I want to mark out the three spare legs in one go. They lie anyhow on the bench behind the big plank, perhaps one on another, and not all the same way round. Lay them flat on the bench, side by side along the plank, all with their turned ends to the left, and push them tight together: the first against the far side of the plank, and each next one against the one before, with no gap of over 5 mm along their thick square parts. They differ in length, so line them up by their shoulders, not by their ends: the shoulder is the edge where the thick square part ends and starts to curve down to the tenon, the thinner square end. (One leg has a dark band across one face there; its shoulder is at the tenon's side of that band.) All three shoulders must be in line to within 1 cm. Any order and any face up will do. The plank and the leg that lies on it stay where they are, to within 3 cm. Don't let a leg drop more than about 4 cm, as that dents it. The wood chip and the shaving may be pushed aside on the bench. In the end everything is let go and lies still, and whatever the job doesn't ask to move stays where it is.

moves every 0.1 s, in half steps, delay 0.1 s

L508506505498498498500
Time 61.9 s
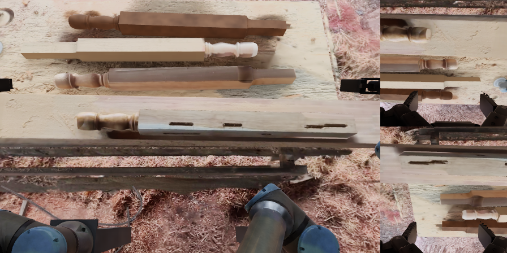C570 R604648330500587549400500500087 L387645328501586551400501500088

L513510507496494498500
L521516512494492495500
L523518514494492495500
L525518516492492495500
L525518516492490495500
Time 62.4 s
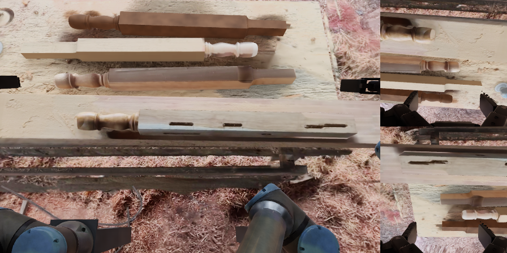C570 R604648330500587549400500500087 L391647329501588548400504495088

L523518514492490495500
L523516514494490495500
L525518514494492495500
L525518514494492495500
L523518514494490495500
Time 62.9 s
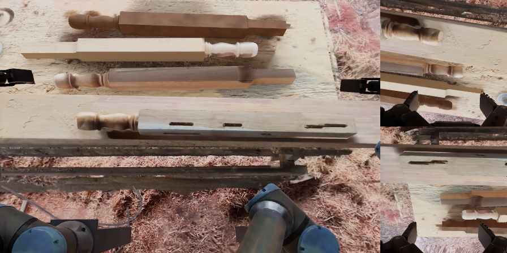C570 R604648330500587549400500500087 L396652333501590543401507488088

L525518514494490495500
L525518516494490495500
L525518516494492495500
L519512514494494497500
L519512512494492497500
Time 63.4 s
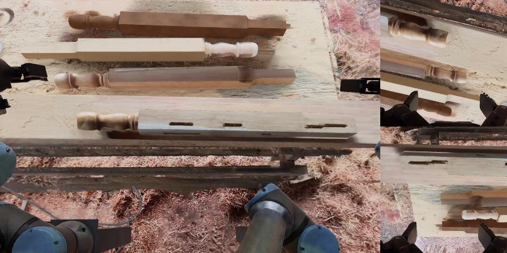C570 R604648330500587549400500500087 L401656336501592539402509480088

L521514512494492497500
L525518514494490495500
L525518514494490495500
L525516514494490495500
L525518516494490497500
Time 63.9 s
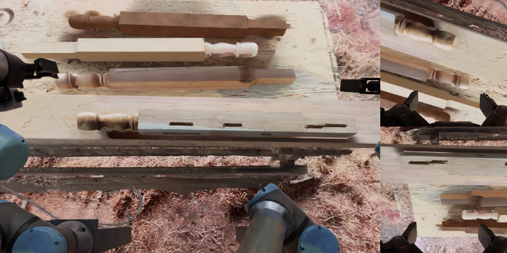C570 R604648330500587549400500500087 L406660338501594535404511473088

L525516516494492497500
L521514514494492497500
L521514512494492497500
L523516512494490497500
L525518514494490497500
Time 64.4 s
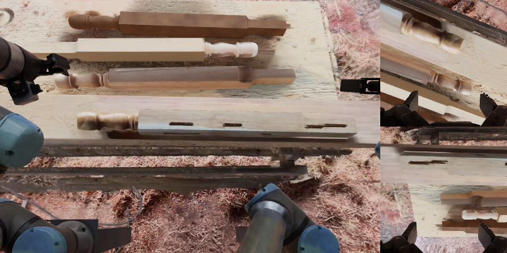C570 R604648330500587549400500500087 L411663341500595531407511466088

L525518514494490495500
L525518516494490495500
L525516516494490495500
L525516516494490497500
L521514512494492497500
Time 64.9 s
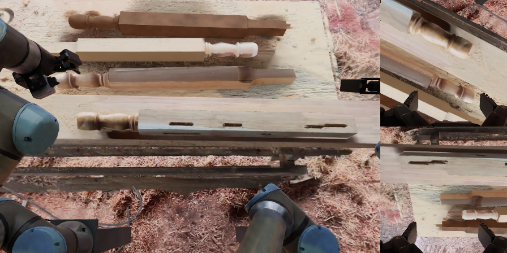C570 R604648330500587549400500500087 L416668344501597526410512458088

L521514512494492497500
L523516512494492497500
L525518514494490497500
L525518514494490499500
L525516516494490497500
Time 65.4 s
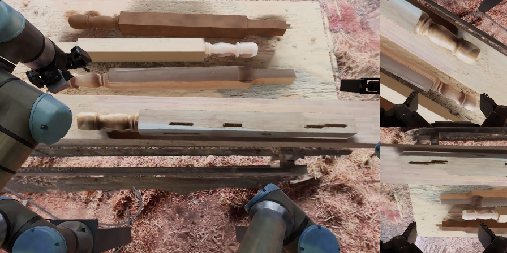C570 R604648330500587549400500500087 L421671347501598521413511451088

L525516516494490497500
L525518514494490497500
L521514512494492499500
L523516512494492499500
L523516514494492497500
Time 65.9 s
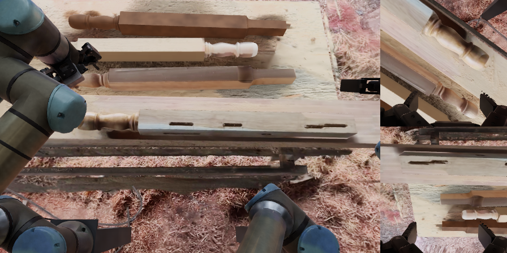C570 R604648330500587549400500500087 L426675350500599517417510445088

L525518514494490497500
L525516516494490497500
L525516516494490499500
L525518514494490499500
L525518514494490499500
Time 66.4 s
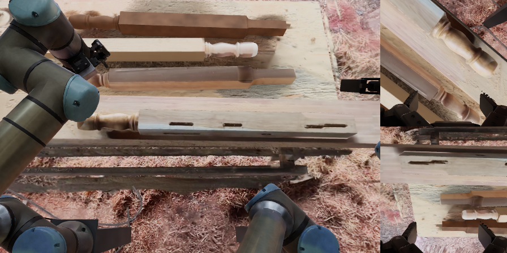C570 R604648330500587549400500500087 L431679353500599512422508438088

L521516512494490497500
L521516514494490499500
L521516512494490499500
L525518514494490499500
L525518514494490499500
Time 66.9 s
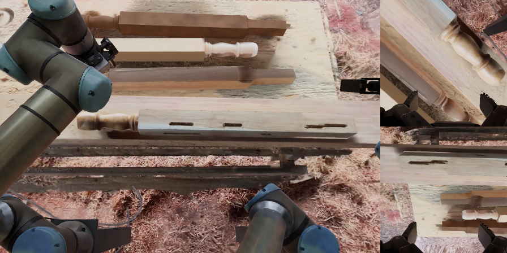C570 R604648330500587549400500500087 L436683356500600508427505432088

L525518514494490499500
L525518514494490499500
L525518514494490499500
L521516512494492499500
L521516512494492499500
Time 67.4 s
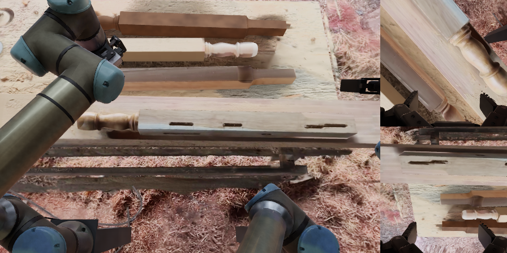C570 R604648330500587549400500500087 L441687359500600503433502426088

L523516512494492499500
L525518516494490499500
L525518514494490499500
L525518514494490499500
L525518514494490501500
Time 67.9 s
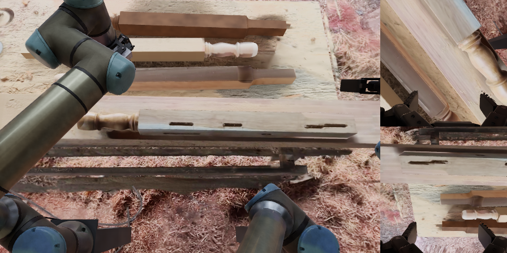C570 R604648330500587549400500500087 L446691362501600498438499421088

L525518516494490501500
L521516512494490501500
L521516512494490499500
L523518512494490499500
L525520514494490501500
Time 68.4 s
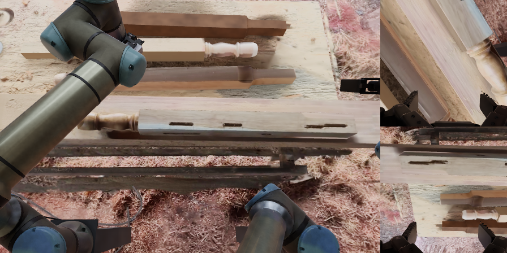C570 R604648330500587549400500500087 L451695365500600494445495417088

L525518514494490501500
L525518514494490501500
L525518514494490499500
L525520514494490501500
L521516512494492501500
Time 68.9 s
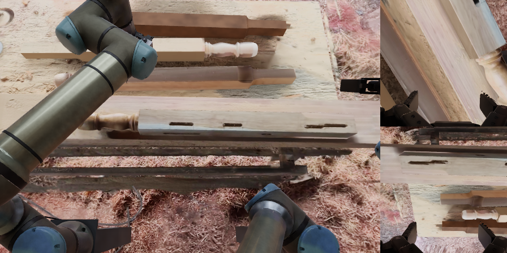C570 R604648330500587549400500500087 L457699368500599489451490413088

L521516512494492501500
L523516514494492501500
L525520514494490501500
L525520514494490501500
L525520514494488501500
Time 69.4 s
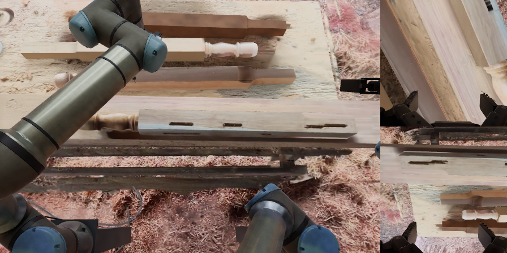C570 R604648330500587549400500500087 L461703371500599484458486411088

L527518514494490501500
L525518514494490501500
L521516512494492501500
L521516512494490501500
L523518512494490501500
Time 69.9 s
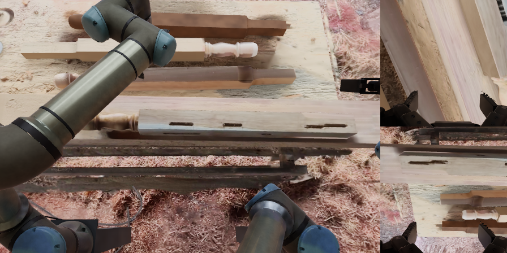C570 R604648330500587549400500500087 L467706374500598480465481408088

L525520514494490503500
L525520514494490503500
L525520514494490503500
L525520514494490501500
L525520514494492501500
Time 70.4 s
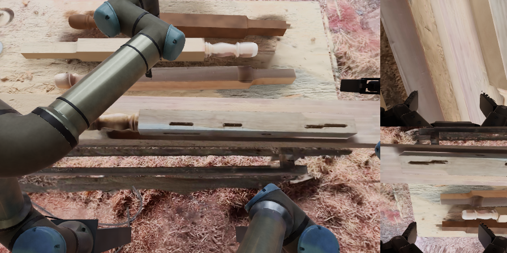C570 R604648330500587549400500500087 L472710377500597475473476407088

L521516512494492501500
L521516512494492503500
L523516512494490503500
L525520514494490503500
L525520514494490503500
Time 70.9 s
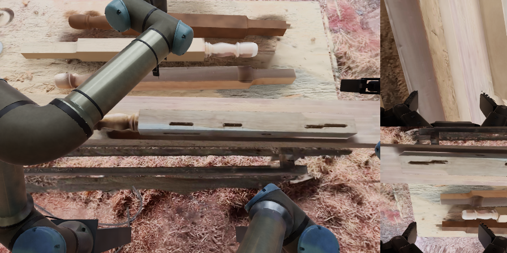C570 R604648330500587549400500500087 L477714380500596470480471406088

L525520514494490503500
L525520514494492503500
L523518512494492503500
L519516512496492502500
L517514510496492502500
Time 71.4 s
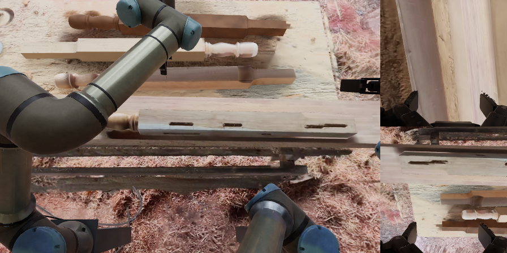C570 R604648330500587549400500500087 L482718383500594466487466407088

L515514509496494502500
L515512509496494504500
L513512507496494502500
L513510507
L511510507498496502500
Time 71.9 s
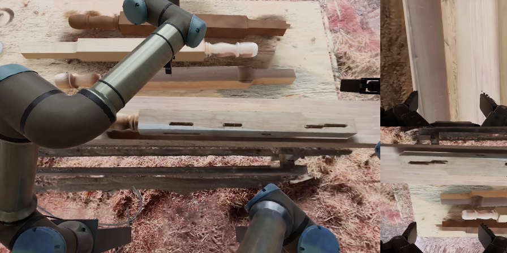C570 R604648330500587549400500500087 L485720384500593463492463407088

L509510507
L510510505498496502500
L508508505
L508506505496496502500
L506506505
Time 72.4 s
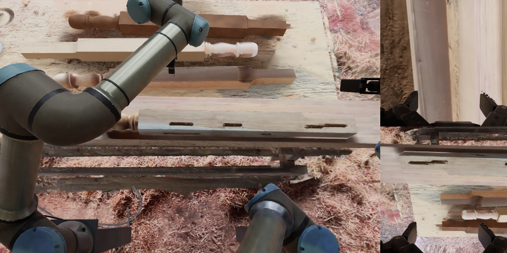C570 R604648330500587549400500500087 L487722386500592462495462408088

L506506505
L504506502
L504504502
L504504502498498502500
L506506503
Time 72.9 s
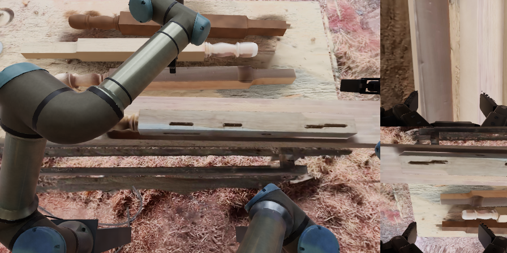C570 R604648330500587549400500500087 L488723386500592461496461408088

L506506503
L506506503
L506504503500498500500
L506506503
L506506503498496500500
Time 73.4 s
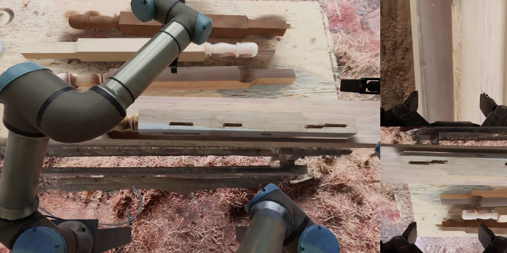C570 R604648330500587549400500500087 L489723387500592460498460408088

L506506503
L504504502
L502504502
L502504502
L502504502
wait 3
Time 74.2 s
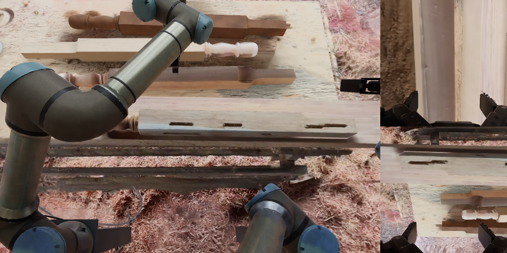C570 R604648330500587549400500500087 L490724387500591459499459409088

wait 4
L500510500
L500520500
L500524500500500502500
L498524498
L498522498
L500520498
L500518498
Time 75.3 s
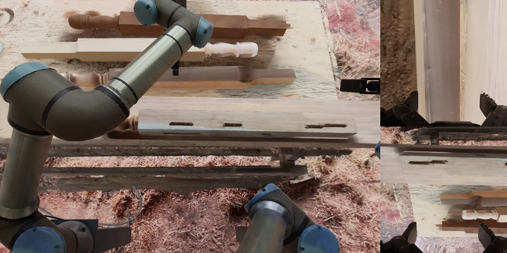C570 R604648330500587549400500500087 L490729387500591459499459409088

L500518498
L500518498
L500516498
L500514498
L500512498
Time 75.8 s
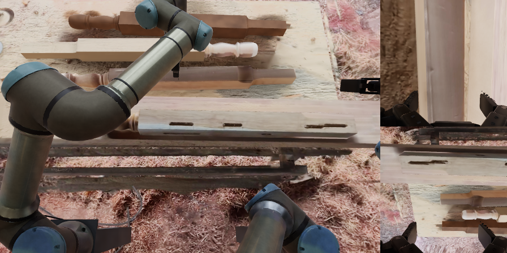C570 R604648330500587549400500500087 L490732387500591459499459409088

L500512498
L500510498
L500510498
L500508498
L498508498
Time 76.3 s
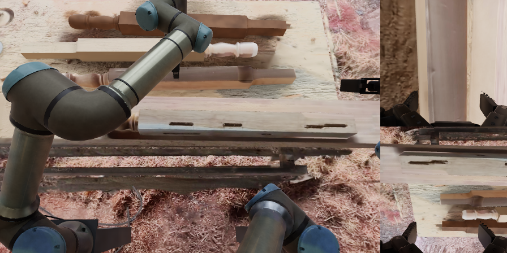C570 R604648330500587549400500500087 L490734387500591459499459409088

L498506498
L500506496
L500506496
L501506494
L500504496
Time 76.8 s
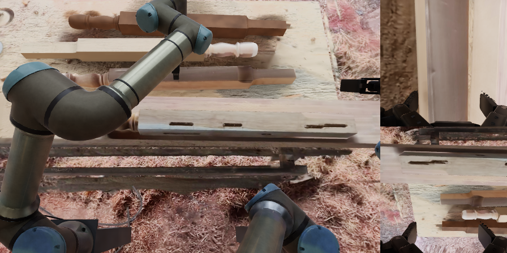C570 R604648330500587549400500500087 L490736387500591459499459409088

L500504496
L500502496
L500502496
L500500496
L502498496
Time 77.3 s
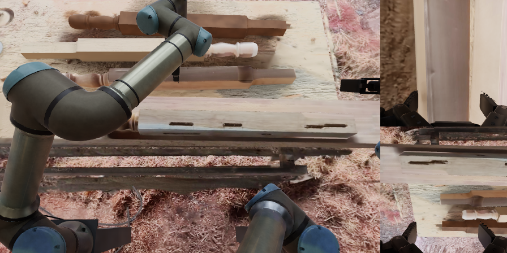C570 R604648330500587549400500500087 L490737386499591459500459409088

L500498496
L502496498
L500494500
L500494500
L500494500
L500494500
L500494500
L500494500
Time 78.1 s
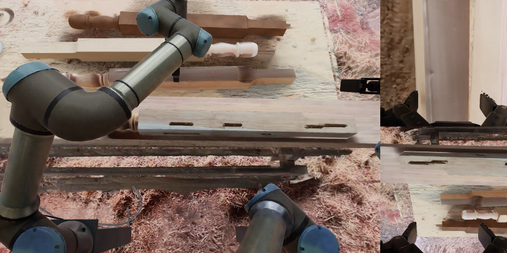C570 R604648330500587549400500500087 L490738385499591459500459409088

hold
hold
hold
L501500492
L501500484
L501500486
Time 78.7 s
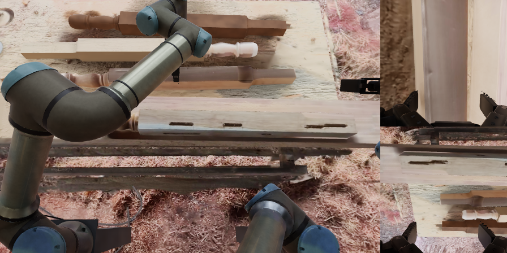C570 R604648330500587549400500500087 L490737385500591459499459409088

L501500486
L500500482
L500500476
L502500476
L502500482
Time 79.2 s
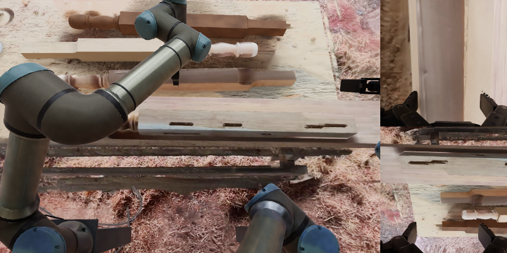C570 R604648330500587549400500500087 L490737381500591460499460409088

L502500482
L502500480
L500502474
L500502474
L502502482
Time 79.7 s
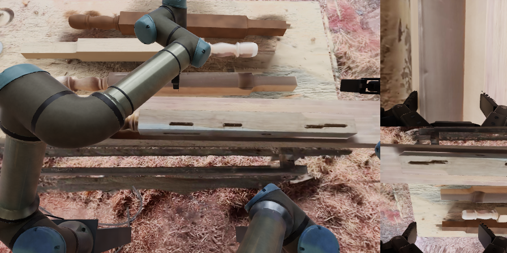C570 R604648330500587549400500500087 L490737377500592460499460408088

L502502482
L502502480
L502502482
L502500482
L500500482
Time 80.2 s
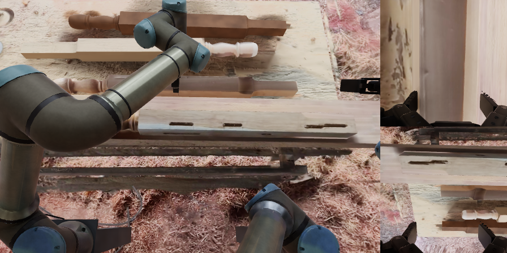C570 R604648330500587549400500500087 L490737374500592460499460408088

L500500482
L501502484
L501502484
L502502482
L501500484
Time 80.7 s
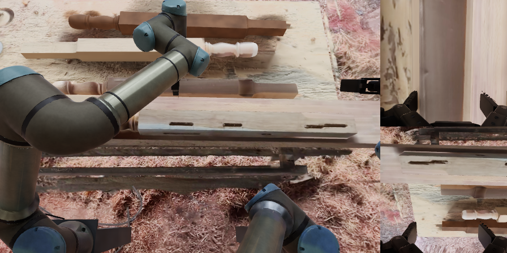C570 R604648330500587549400500500087 L490737371500592460499460408088

L501500484
L501502484
L501502486
L501502490
L501502488
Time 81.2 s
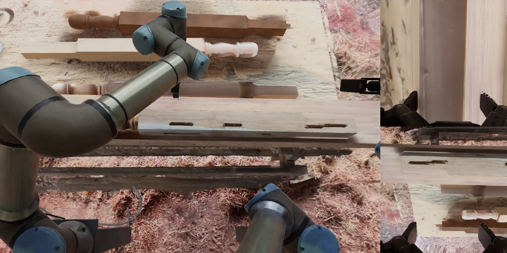C570 R604648330500587549400500500087 L490737368500592460499460408088

L501502490
L501502488
L500500500500500500500
hold
L500500502
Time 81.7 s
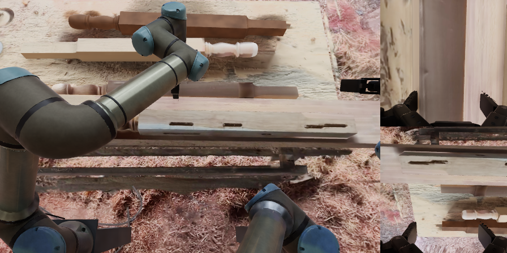C570 R604648330500587549400500500087 L490737368500592460499460408088

hold
hold
hold
hold
hold
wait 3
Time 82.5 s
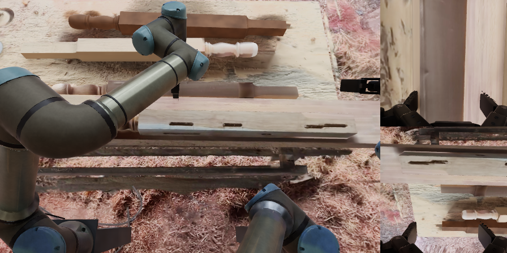C570 R604648330500587549400500500087 L490737368500592460499460408088

L495490512502500500500
L490478525
L474454546508500501500
L463440557512500501500
L463452551514500499500
L475470538510500499500
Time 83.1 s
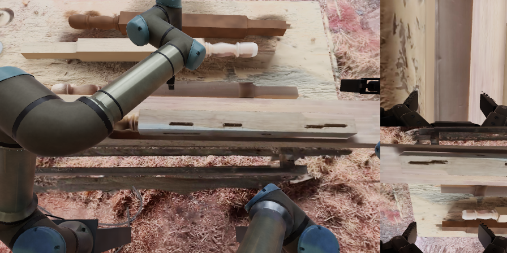C570 R604648330500587549400500500087 L485730376499594465500465406088

L481490528508500499500
L480490526506500501500
L479492528506500501500
L481490528506498501500
L481494528506498501500
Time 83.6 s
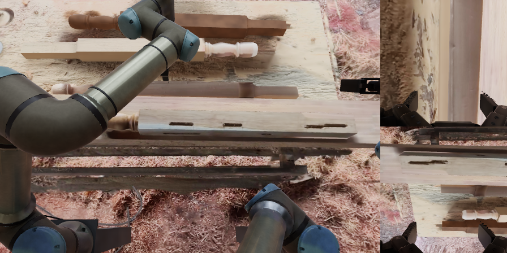C570 R604648330500587549400500500087 L480726383500595470500470405088

L486496521
L486498521506500501500
L484500523506500501500
L479502528508500499500
L480500526506500499500
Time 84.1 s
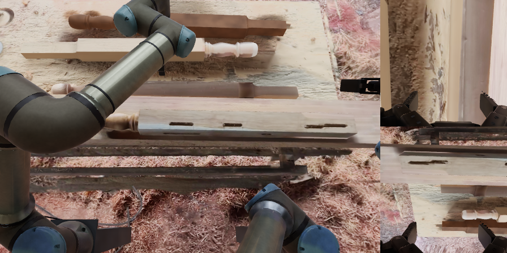C570 R604648330500587549400500500087 L477726388500597474500474403088

L482502526506500501500
L480500526506500501500
L479500528508500501500
L484500523
L484502521504500500500
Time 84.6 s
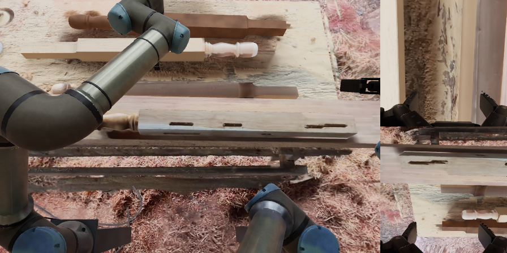C570 R604648330500587549400500500087 L472726394500598479500479402088

L484502523504500500500
L482502526506500501500
L481502528508500501500
L481502528508500501500
L479502528506500501500
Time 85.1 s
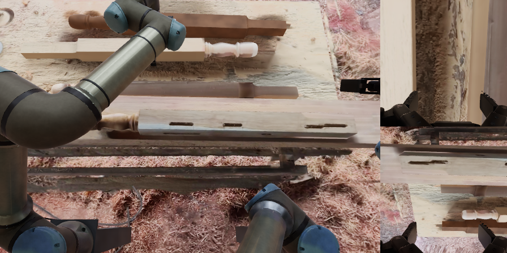C570 R604648330500587549400500500087 L469726400500599483500483401088

L480502526506500501500
L484502523
L486502523506500499500
L484504523506500501500
L481502528506498501500
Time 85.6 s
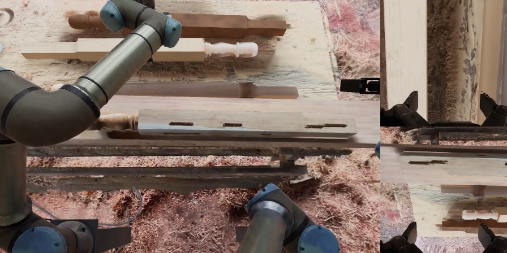C570 R604648330500587549400500500087 L465727405500599487500487401088

L480504526506498501500
L481504528506500499500
L482504525506500501500
L482502523506500501500
L486502521
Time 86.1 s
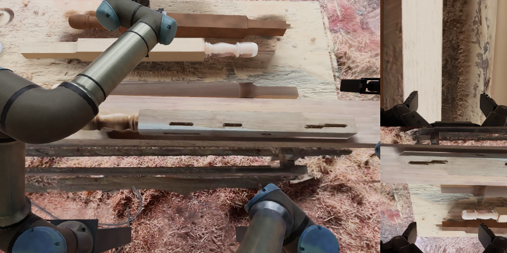C570 R604648330500587549400500500087 L461728411500600492501492400088

L486502519
L489502515504500500500
L489500515
L491502513
L491498513504500500500
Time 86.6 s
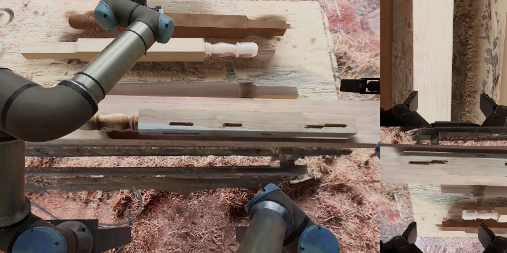C570 R604648330500587549400500500087 L458728415500600495501495400088

L491502511
L491502511
L491498509
L493500507502500500500
L495500508
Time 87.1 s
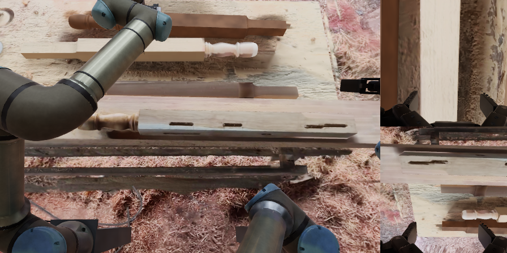C570 R604648330500587549400500500087 L456728417500600497501497400088

L495502508
L495500506
L495502506502500500500
L498500504
L498502504
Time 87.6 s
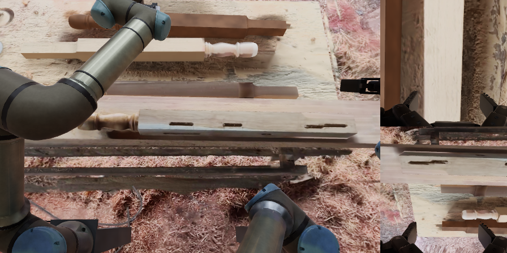C570 R604648330500587549400500500087 L455728419500600498501498400088

L496500502
L496500504
L495500506
L495500506502500500500
L495500506
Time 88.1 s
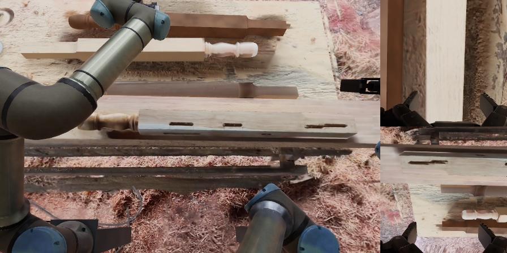C570 R604648330500587549400500500087 L454728420500600498501498400088

L496502504
L498498504
L498500504
L497500506
L498500502
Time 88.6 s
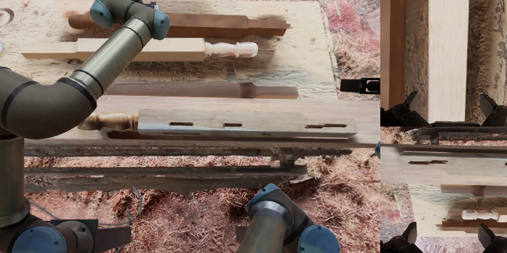C570 R604648330500587549400500500087 L454728420500600499501499400088

hold
hold
hold
L498512500
L498524500
L500526500
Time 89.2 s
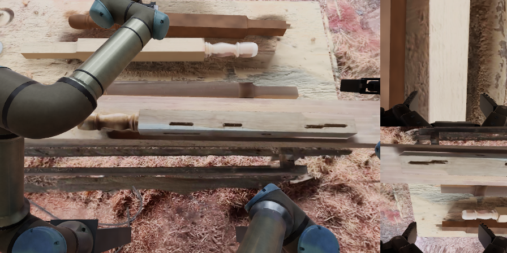C570 R604648330500587549400500500087 L454729421500600499501499400088

L500530500
L500532500
L500538500
L498536500
L498536500
